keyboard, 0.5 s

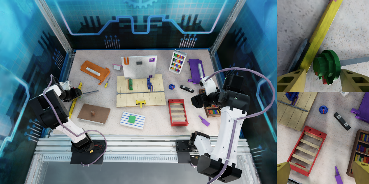R 300 689 350, -24 81 53, 91 0 41, 74. L -432 904 475, 21 89 41, 86 -36 35, 41. Camera 942, -2 88 48, 100 2 0

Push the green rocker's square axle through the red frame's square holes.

L> d16 r3 s45 i14 l5
